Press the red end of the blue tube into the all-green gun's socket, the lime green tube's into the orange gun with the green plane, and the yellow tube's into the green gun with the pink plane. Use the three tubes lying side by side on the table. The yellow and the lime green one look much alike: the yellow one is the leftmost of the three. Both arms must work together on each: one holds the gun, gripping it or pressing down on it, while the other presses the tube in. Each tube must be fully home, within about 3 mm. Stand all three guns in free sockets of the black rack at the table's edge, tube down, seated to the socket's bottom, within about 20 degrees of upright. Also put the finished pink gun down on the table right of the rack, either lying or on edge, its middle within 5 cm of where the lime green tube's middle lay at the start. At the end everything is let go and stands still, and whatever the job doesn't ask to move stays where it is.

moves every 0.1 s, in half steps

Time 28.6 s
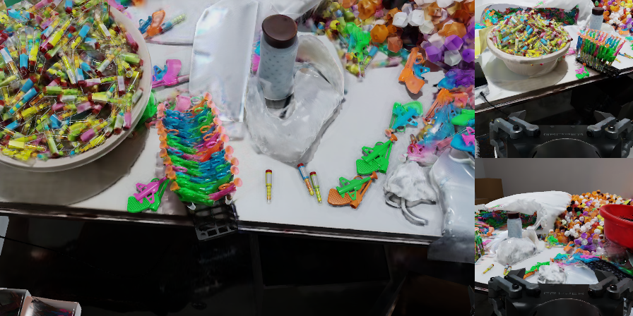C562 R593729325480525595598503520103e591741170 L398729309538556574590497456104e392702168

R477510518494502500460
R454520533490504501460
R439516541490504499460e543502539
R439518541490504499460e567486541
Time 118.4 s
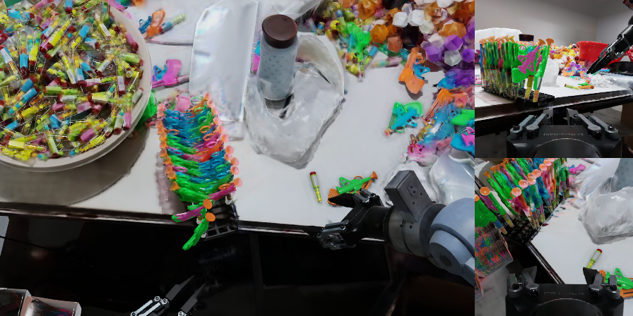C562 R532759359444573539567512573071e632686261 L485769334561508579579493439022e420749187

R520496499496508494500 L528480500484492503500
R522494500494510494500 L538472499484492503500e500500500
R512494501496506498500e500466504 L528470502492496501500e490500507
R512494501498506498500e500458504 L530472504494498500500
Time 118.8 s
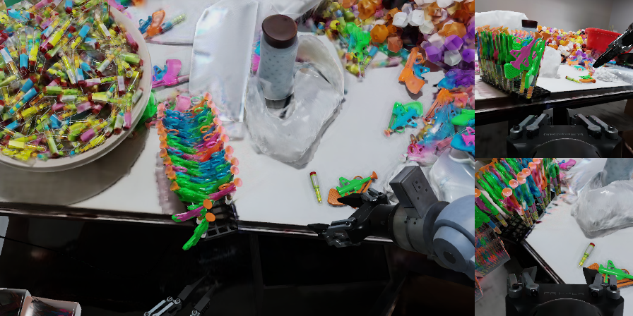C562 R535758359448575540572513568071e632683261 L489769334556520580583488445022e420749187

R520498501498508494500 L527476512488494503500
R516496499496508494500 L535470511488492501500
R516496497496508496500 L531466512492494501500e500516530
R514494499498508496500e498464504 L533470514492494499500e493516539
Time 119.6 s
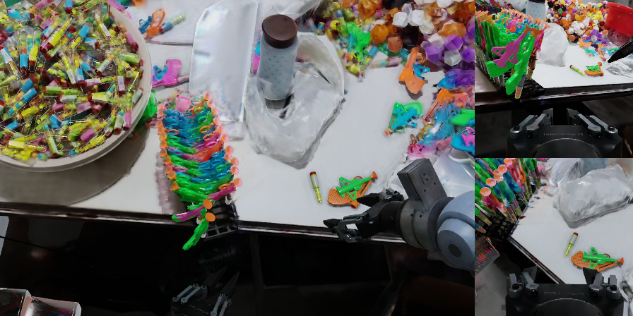C562 R542757359457580541580513559071e632674261 L498768338547539579588483456022e427757197

R512496501498506496500e494462504 L525472518494496500500e484516559
R512496499498506496500e492452507 L527478518492496503500
R514494501498506496500 L532472522492496501500
R514498497496506496500 L534474520492498503500e425490630
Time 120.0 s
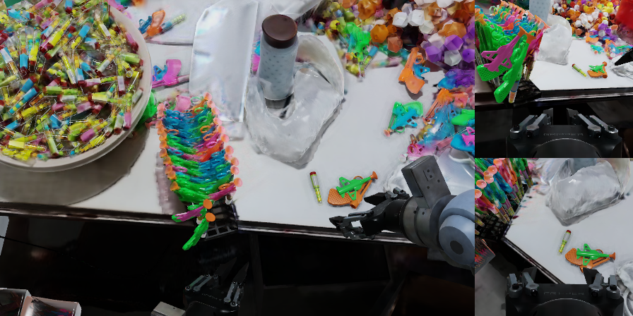C562 R545756360461582542583512554071e631668262 L503767342542548577591480463022e418758216

R514498499496506496500 L532476522492498503500
R512496499498506496500e490460507 L532478520492498503500
R512496501498506496500e486452507 L528480522492496503500
R516496501498506494500 L530480522492496503500
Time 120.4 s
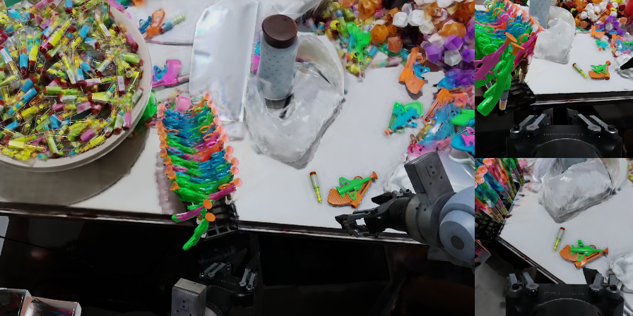C562 R548756360465584542586512549071e629662263 L507766346538556574593480468022e414757237

R516498501496506496500 L530480522490496503500e509488596
R514498499496506498500e488466505 L532478522490496501500e517488591
R514496501498506496500e484456505 L528476524492494501500
R516496501498506494500 L530480522490494501500
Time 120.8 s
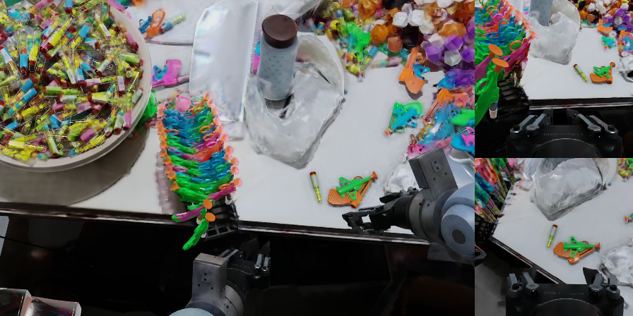C562 R550755360468585541588511545071e628657263 L511764349533563571594479474022e418756251

R514496501496506496500 L530482520490496501500e532486574
R514498499496506496500 L528480522490496503500e526480574
R516496501498508496500e480456505 L528482522490496503500
R508498499e477448508 L521482514
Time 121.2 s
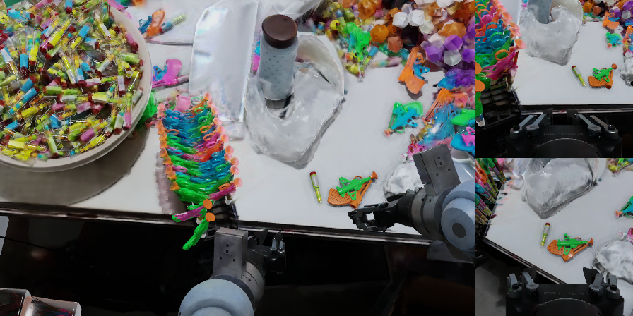C562 R553754360472587541591511540071e625652264 L516763353529570565596480480022e426753265

R510496499498502496500 L517486513494496500500e504472554
R514500497496504496500 L521486516490494501500e507462572
R516498501496506496500e480466505 L522480526492496503500
R514496501498508498500e474458506 L526484522490496503500
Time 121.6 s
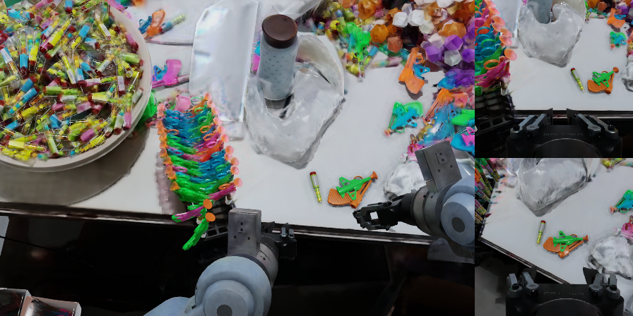C562 R555754360475589539593510536071e622646265 L519763357525575561597480485022e428748276

R516494503498506496500 L526484520488494503500e497426592
R512500499 L519484515494496500500e470420586
R510498501498504496500 L506480526498496506500
R514498501498508496500e472462506 L519488517490496503500
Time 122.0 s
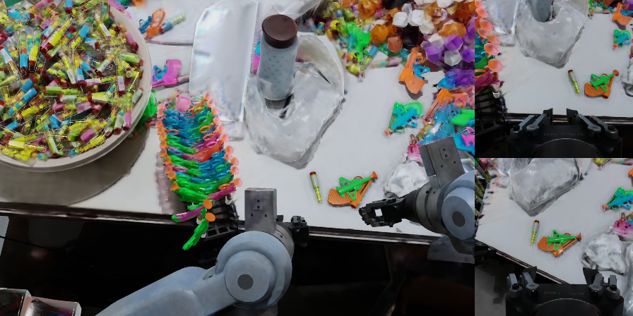C562 R558754360478590538594509532071e620642266 L523762359522580555598480490022e428735290

R514496501498506496500e466454506 L520482525490496503500
R520496501496506496500 L522482524490496505500e511418563
R518496501496508496500 L524484522490494505500e516418559
R512498501 L515484519496496502500
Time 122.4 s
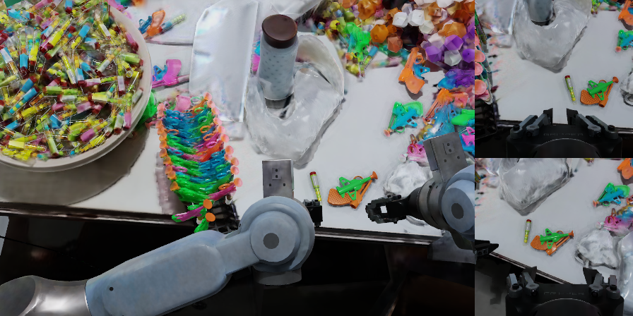C562 R561753360482591537596508527071e615636267 L526760364518585550598482496022e430721301

R506498502500502498500e472470506 L515488515494498502500
R510502501498504498500e467464508 L519492511490496503500e520448531
R514500501 L521486516492496503500e521438535
R512500501498504498500 L515486519494496502500
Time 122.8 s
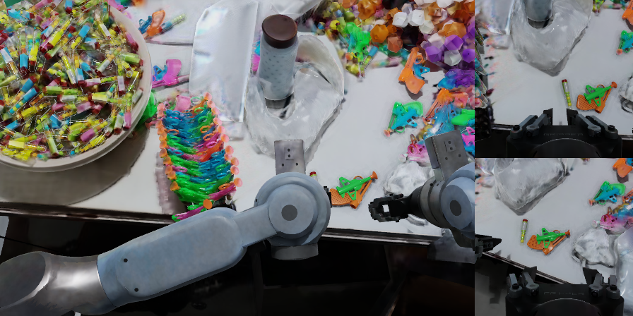C562 R562753360484592537596507525071e611632268 L529759366515588545599484499022e433713306

R508500501e476480506 L515488513492496503500
R508500503498504498500e471474508 L515490509492498501500e516450523
R510500501 L515488511494498500500e510440523
R508500501 L505488516498496504500
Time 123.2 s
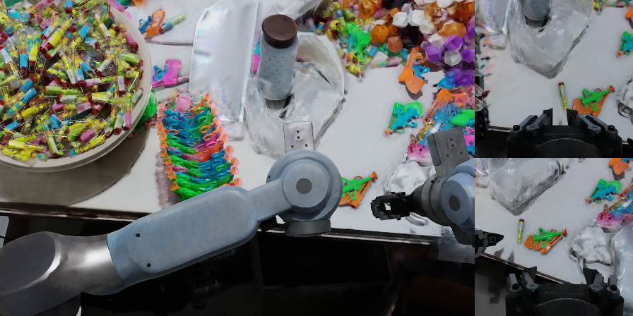C562 R563753361485592536597507523071e607629269 L531758369513591540599485503022e437704310

R504502502500502498500e480486505 L511496509
R502504504e475484510 L510502503498500500500e505460512
R500504502 L508502501e499450514
R504506502 L499498510500498502500
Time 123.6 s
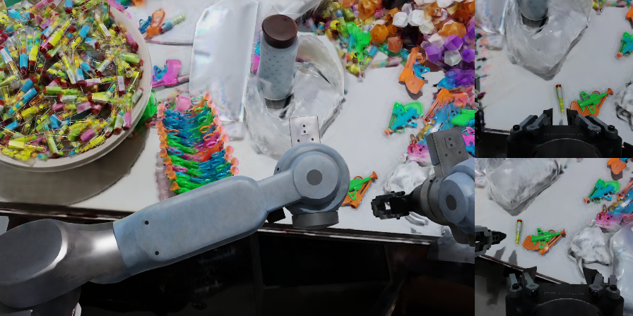C562 R563754361486592536597506522071e604627270 L532759371512592538599485504022e439698312

R500506502 L502502506
R500510500e481492509 L508502501e507464508
R500510500e477490510 L512502499498502500500e507458510
R504506502 L503498508
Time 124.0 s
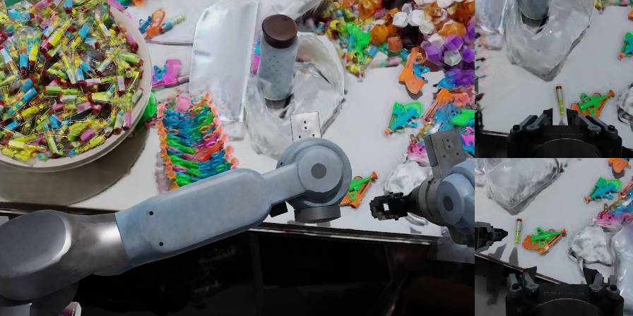C562 R563755362486592536597506522071e602626272 L533761372511592537599486505022e439694313

R502504504 L506502504498500502500
R500506502 L510504499
R500508500 L508502501498500500500e510480505
R500508500e485496509 L508502501e508478503
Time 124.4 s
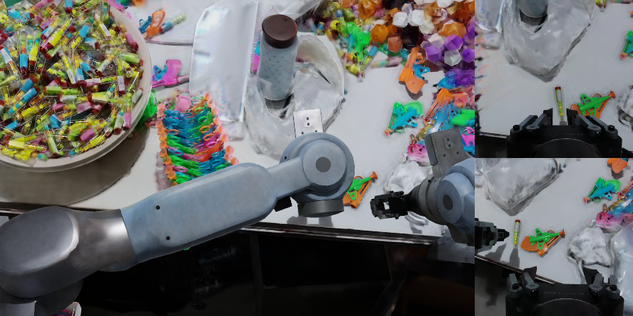C562 R563756362486592536597506522071e601626272 L534762373511593536599486505022e441692314

R498506500e484494507 L504498504
L506498498
L506496496
L506496494
L508496493
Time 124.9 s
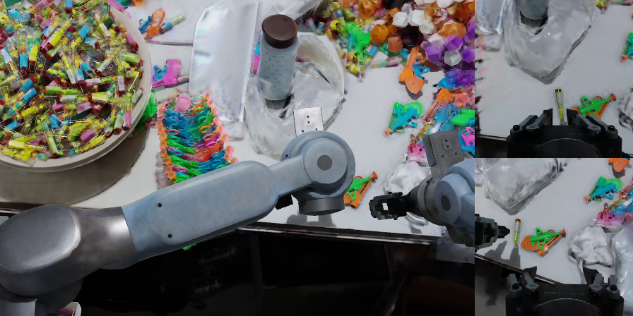C562 R563757362486592536597506522071e600626273 L534762374511593536599487505022e442691314

L506498496
L504498496
L504498496
L504498496
L504498496
L504498496
hold
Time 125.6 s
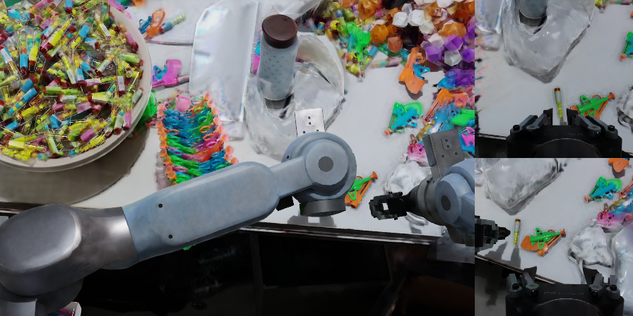C562 R563757362486592536597506522071e600626273 L534762373511593536599487505022e442691314

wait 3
L502510504
L503522508
L501530512
L499528510498498500500
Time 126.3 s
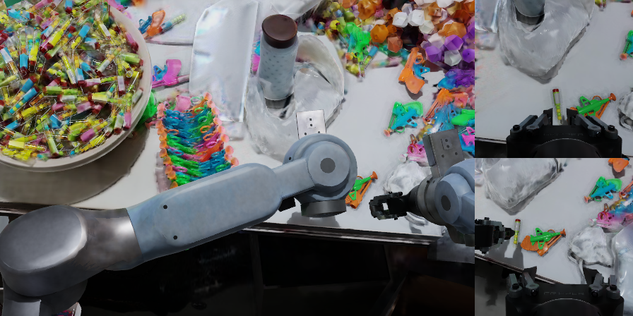C562 R563757362486592536597506522071e600626273 L535765375511593536599486505022e443692314

L501528510
Re488492503 L501530510
Re486492503 L498524506
L498520506
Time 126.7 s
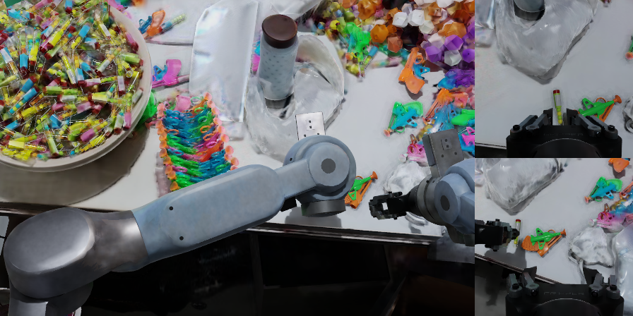C562 R563757362486592536597506522071e598625274 L535770376511593535599486506022e444694314

L501522508
L501524508
L498524506
L498514504
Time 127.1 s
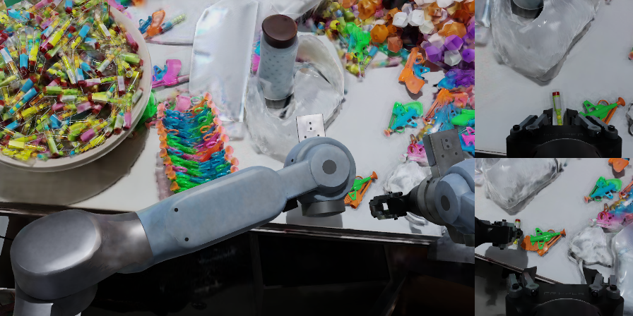C562 R563757362486592536597506522071e598625274 L536773377511593536599486506022e446695314

L498508500
L498508500500500502479
L498508500500500502479
L498506500500500500488
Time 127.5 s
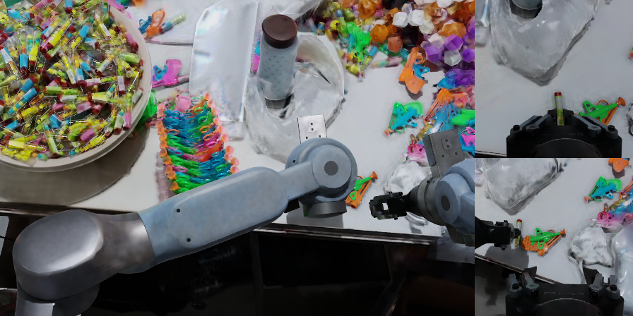C562 R563757362486592536597506522071e598625274 L536773378511593536599486505010e446695314

L496506500500498500491
L496504500500498500491
Re490494503 L496504500500500500491
Re490494503 L494492496
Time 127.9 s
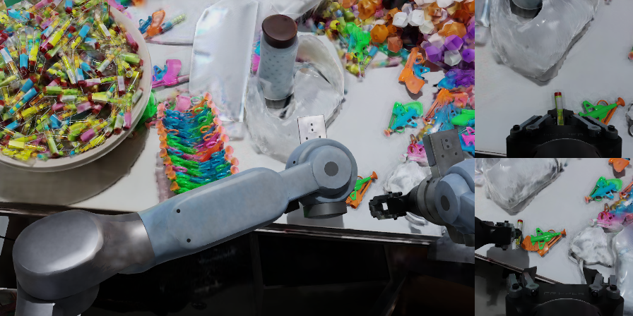C562 R563757362486592536597506522071e597624274 L536773377511593536599486506010e446695314

L494480494
L496470494
L498468496
L495476490505502492491
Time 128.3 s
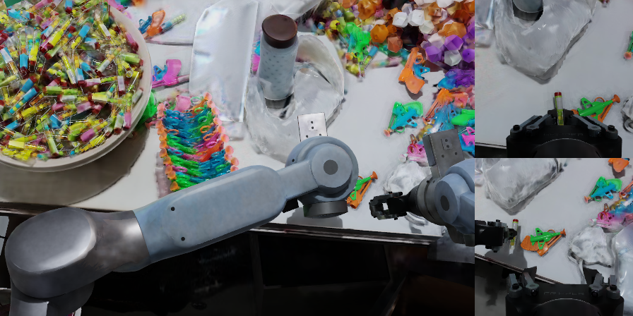C562 R563757362486592536597506522071e597624274 L536768376512592537599485505010e443694314

L497480482511504483491
L495488480509504485491
R492502503500510500500 L500494472511506483491
R482504503500522500500 L502494472514508479491
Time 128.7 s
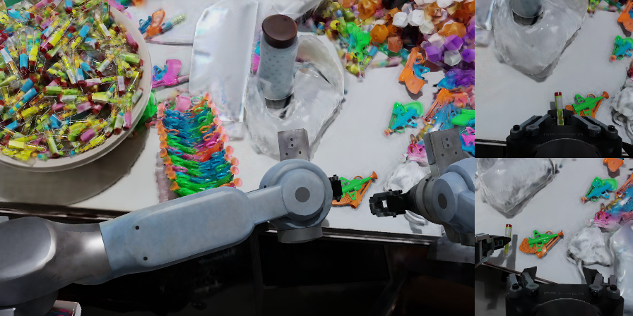C562 R564757363487592537598506518071e596624274 L536765373523587543597474501010e433695312

R474506500498520500500 L498502470511508481491
R474508498498518500500e507518514 L500500468511508481491
R476508504500520498500e519528513 L498498468512508479491
R472508500498518500500 L496502470511506481491
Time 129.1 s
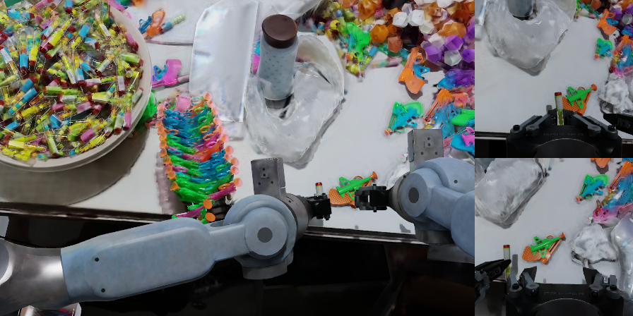C562 R559757364495592538600505500071e597628277 L536764367539577550591459492010e419700306

R470508500498520502500 L496504468511506481491
R474506504500522500500e567582513 L498502468512506479491
R474506502500520502500 L494504468511506481491
R470506502500518504500 L496504470511506483491
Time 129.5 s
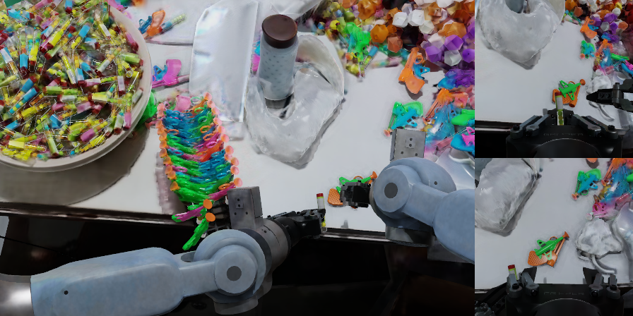C562 R555758365502592539599505485071e605639280 L536763362552565555583447484010e409705300

R474506502498516502500e535580517 L496502474511506483491
R476508502498516502500e527574516 L496506474509506485491
R480506503500514504500 L494506478507504487491
R482504503500512502500 L495504480505502490491
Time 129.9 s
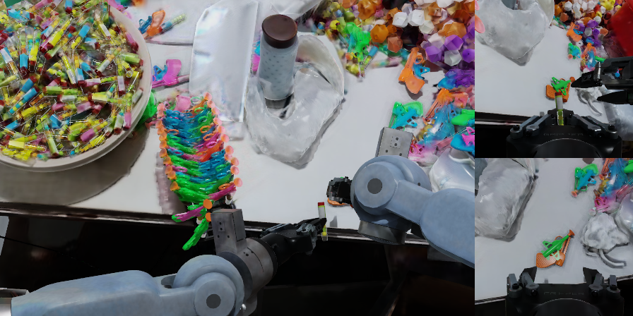C562 R551759365504592538597506475071e609650283 L537762358560556557577440477010e403708295

R488504503500512500500e505544514 L495504484505502490491
R484504501500510502500e505546514 L497504484505504490491
R488504501498510502500 L495506486505502492491
R490504503500510500500 L495504488505502492491
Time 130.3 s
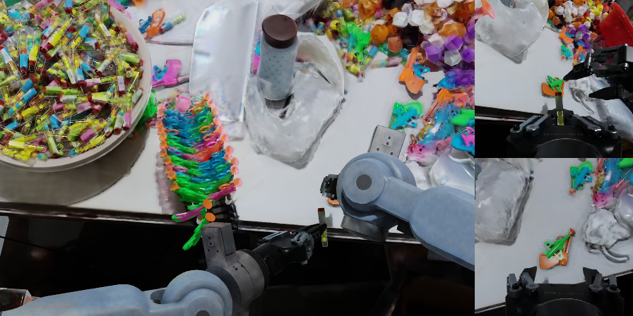C562 R548759366508592538594506466071e609658285 L537762355566547558571435472010e400710291

R490504503500508500500e501542510 L495504488504502494491
R492504499498506500500e510552505 L493504492504502496491
R494508498 L497502492504502494491
R496508502500504500500 L495504492504500494491
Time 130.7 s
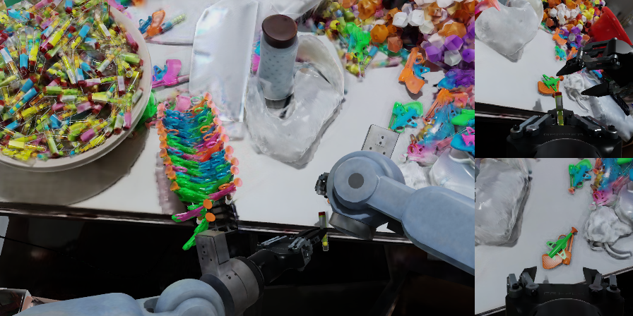C562 R547760366509592537592506462071e609664287 L537761353569542558567433469010e398711289

R498508504500506500500e502540506 L495504490504502494491
R496508502e504548506 L495504488504502494491
R496512500498504502500 L493504492506502494491e489516481
R498510502500506500500 L495504488506502494491e489516481
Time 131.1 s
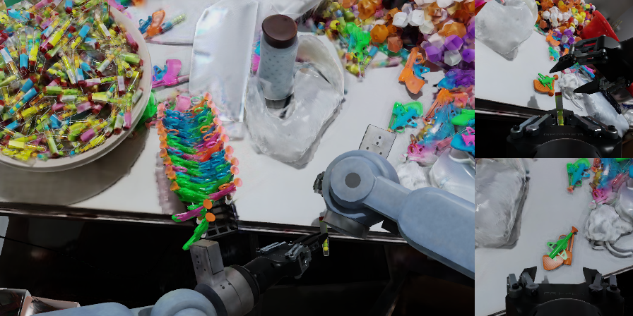C562 R547761367510592537591506459071e609670288 L537761351573536558563431465010e396713286

R496510504 L493504492504500494491
R494510502500504500500e496534504 L495500492504502494491
R498506502e500536502 L496502494
R498506498 L494506498
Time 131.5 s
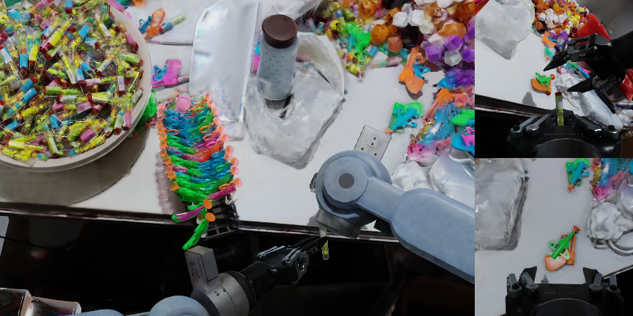C562 R545762368511592537590506457071e608674289 L537761350574533558560429463010e395714284

L496504500
R504502500 L496504500
hold
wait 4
R503520508
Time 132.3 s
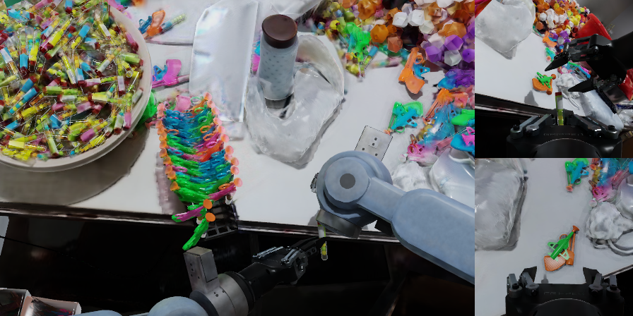C562 R546762368511592537590506456071e609675289 L536761350574533558560429463010e394714284

R505540516
R505544512
R503536510e494538504
R501528510e496538502
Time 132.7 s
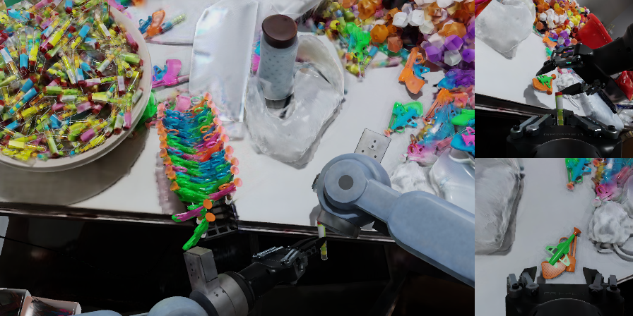C562 R547770371512592537590506456071e608680289 L536761350574533558560429463010e394714284

R498528506
R498520506
R498518506
R498512502500500500492
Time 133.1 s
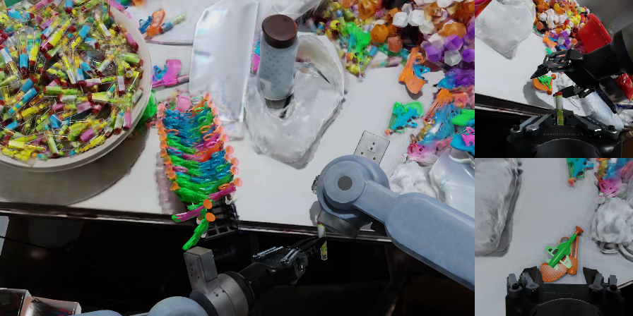C562 R548774372511592537590506456071e607683290 L536761350574533558560429463010e394714284

R498506500500500500492e498516500
R498506498498500500460e500516500
R496506496498500500460
R496508494498500500460
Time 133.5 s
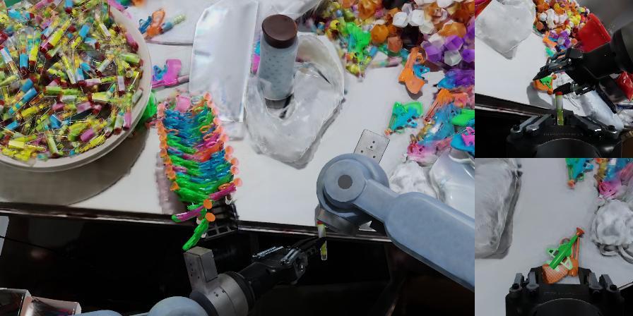C562 R548773373512592537590506456054e607685289 L536761350574533558560429463010e394714284

R496508494498498500460
R496508494498498500460
R496506494498500500460
R493484490500498502490
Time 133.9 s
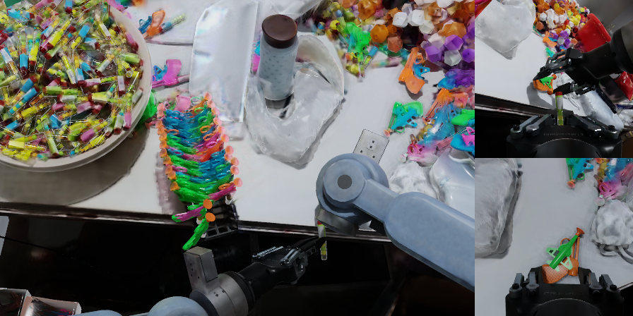C562 R548773372512592537590506456054e607685289 L536761350574533558560429463010e394714284

R491460485
R493464492
R492482501e502504498
Re502510498
